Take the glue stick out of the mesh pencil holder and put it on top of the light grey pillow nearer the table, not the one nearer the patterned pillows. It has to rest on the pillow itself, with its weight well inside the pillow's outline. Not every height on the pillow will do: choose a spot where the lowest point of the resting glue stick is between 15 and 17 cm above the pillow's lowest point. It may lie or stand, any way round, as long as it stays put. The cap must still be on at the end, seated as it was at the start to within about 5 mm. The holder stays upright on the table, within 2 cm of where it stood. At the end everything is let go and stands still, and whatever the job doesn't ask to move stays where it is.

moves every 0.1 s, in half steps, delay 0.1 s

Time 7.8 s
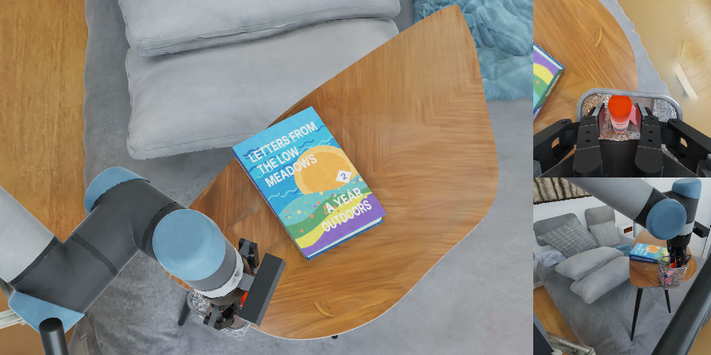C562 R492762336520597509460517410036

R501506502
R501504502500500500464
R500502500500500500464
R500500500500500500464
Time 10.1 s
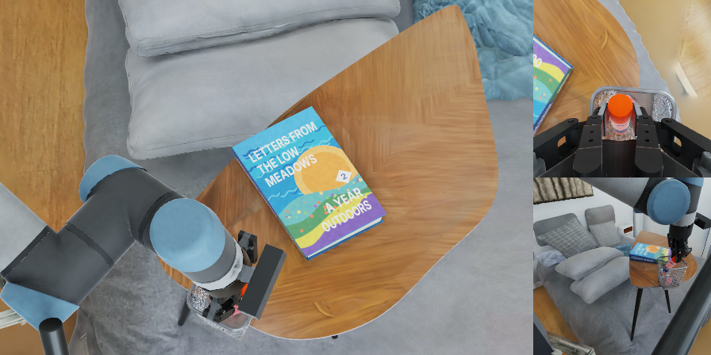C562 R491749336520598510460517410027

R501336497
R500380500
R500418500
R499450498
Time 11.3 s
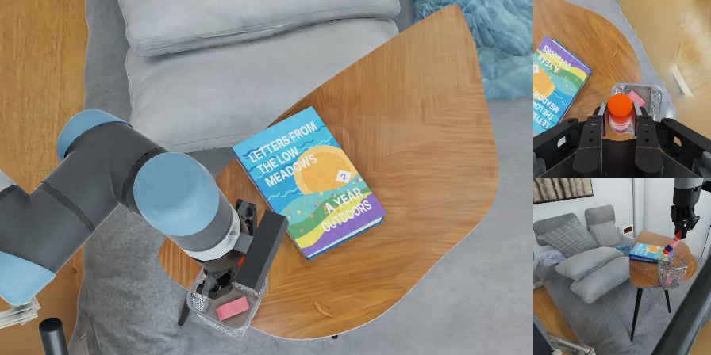C562 R492729336520597510460517410027

R500504500
R500504500
R500504500
R500504500
R500504500
R500504500
R500504500
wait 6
R496502515
R492502532
R485506568
R480506600
R473508643
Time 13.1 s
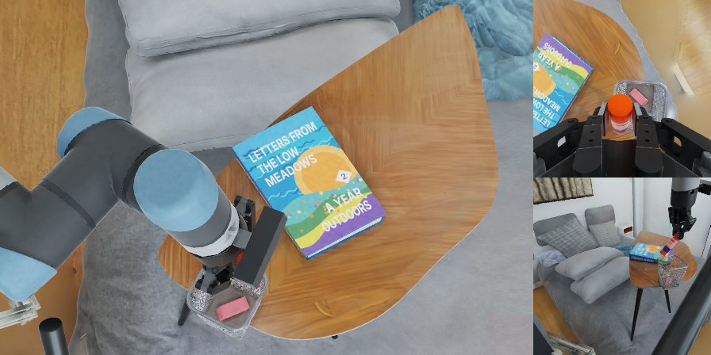C562 R490730341520597510460517410027

R467512677
R460518703498498504490
R456522718498496508490
R453532727497492514490
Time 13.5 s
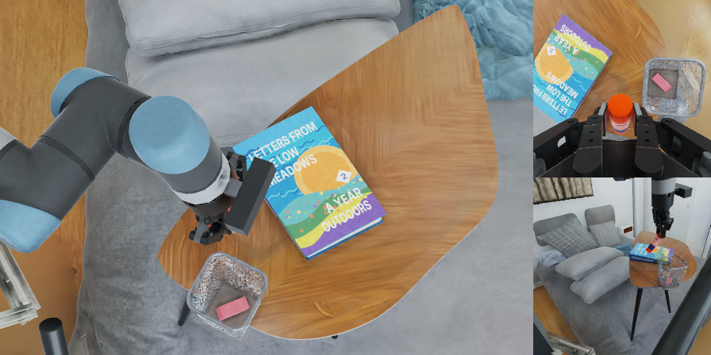C562 R487733362519598510460517410027

R451542728497490521490
R451554728498486526490
R450566727497484531490
R449580722497482536490
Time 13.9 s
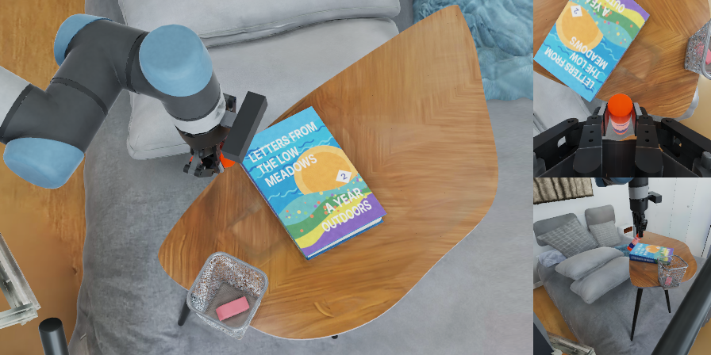C562 R482737386511599510463514408027

R449592718497480538490
R449606710496478544490
R450616705495476547490
R454624700496474548490
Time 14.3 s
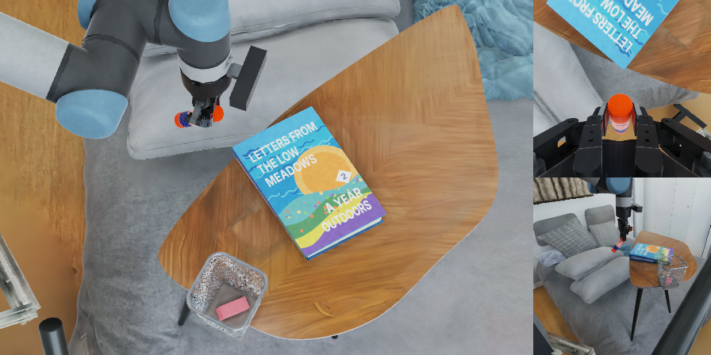C562 R476750415492599509469507405027

R454630697495474549490
R455636694496474551490
R455638692496474551490
R455640692496474548490
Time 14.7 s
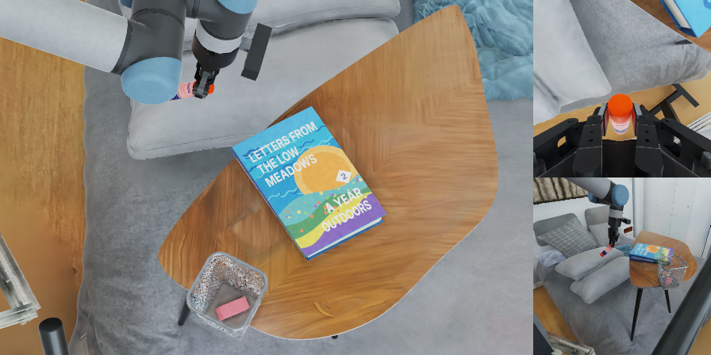C562 R471764436473596507478501403027

R455640692496474548490
R455640692497476545490
R455640692497476545490
R455640692496478541490
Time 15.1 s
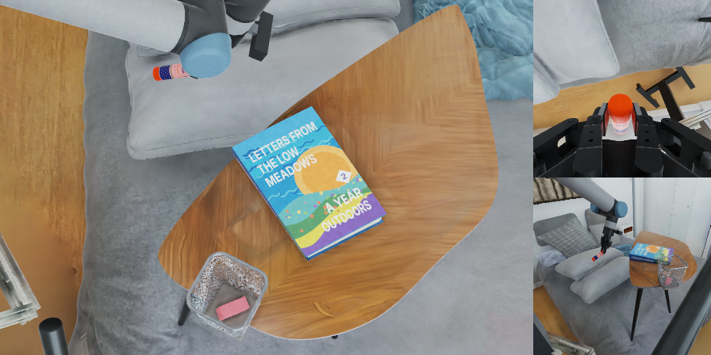C562 R465783461452588501490496401027

R457642690497480538490
R458650685498482533490
R461658678497484528490
R464674662498488523490
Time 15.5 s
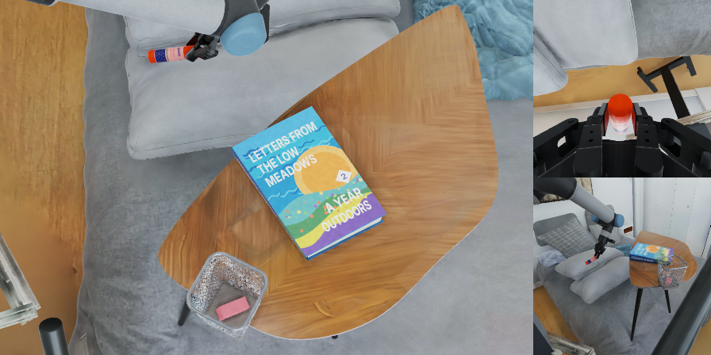C562 R460801483439579496499494400027

R467686648498492518490
R473698624498494511490
R478706604500496507490
R484696580
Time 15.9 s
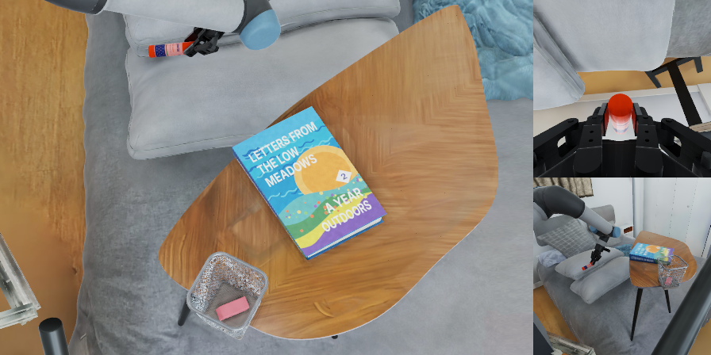C562 R457820499434575493503493400027

R490682560
R492648542
R496618529
R496584519
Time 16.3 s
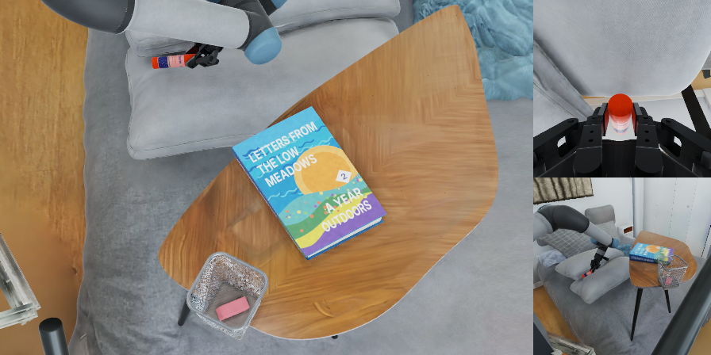C562 R456844507433574493503493400027

R498558516
R499536510
R500520507
R501510504
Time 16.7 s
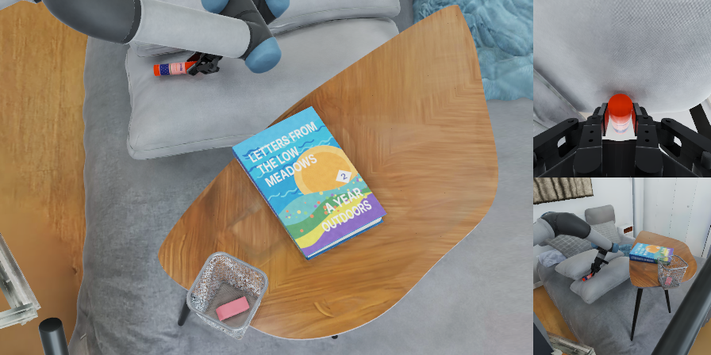C562 R455851508433574493503493400027

R501504504
hold
hold
hold
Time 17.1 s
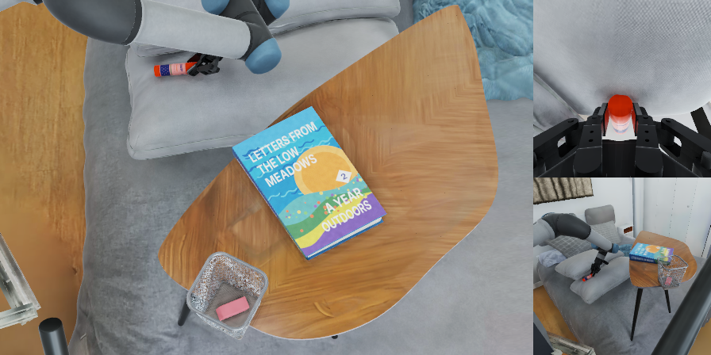C562 R456852508433574493504493400027

hold
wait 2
R500498500500500500514
R500498500500500500513
R499498498500500500513
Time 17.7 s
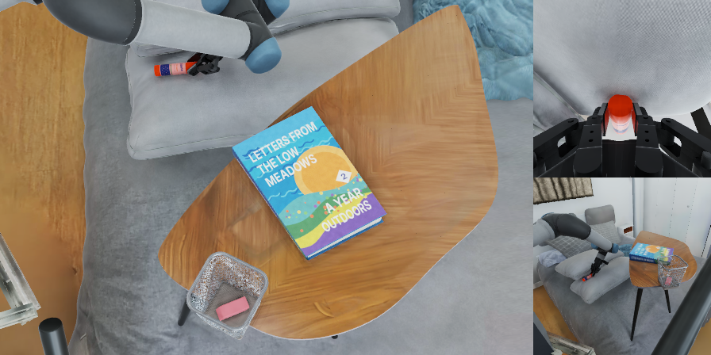C562 R456852509433574493504493400027

R499498498500500500513
R499498498500500500511
hold
hold
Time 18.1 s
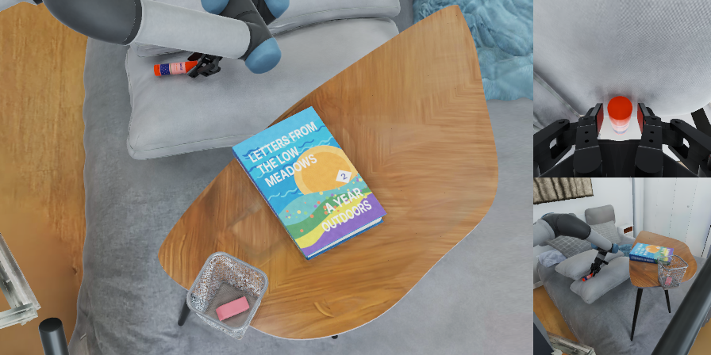C562 R455852509433574493504493400040

hold
R503496501
R503496501
R503496501
R503498501
R503482501
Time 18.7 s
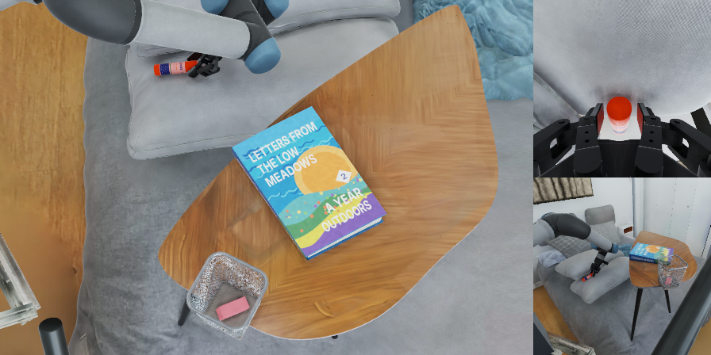C562 R455852509433574493504493400039

R503466501
R504430499
R507400500
R507376500
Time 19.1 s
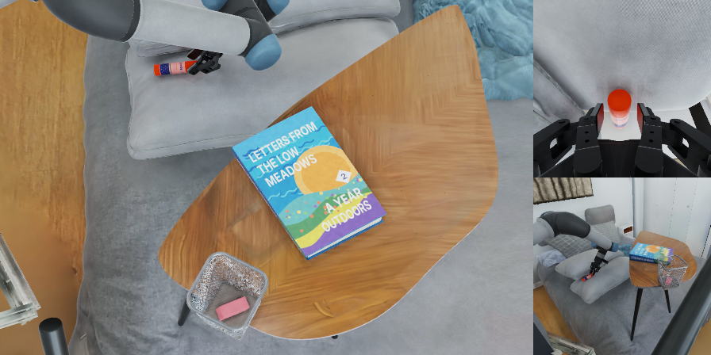C562 R456848509434574493504494400039

R509360499
R506372498498500501540
R506390498498500501540
R503424498498500501540
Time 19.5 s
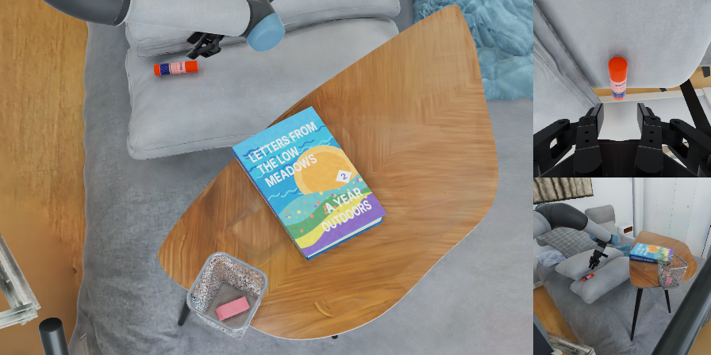C562 R457830509434574493504493400039

R501454497500500500540
R501476497500500500535
R501490497500500500519
R501496497500500500506
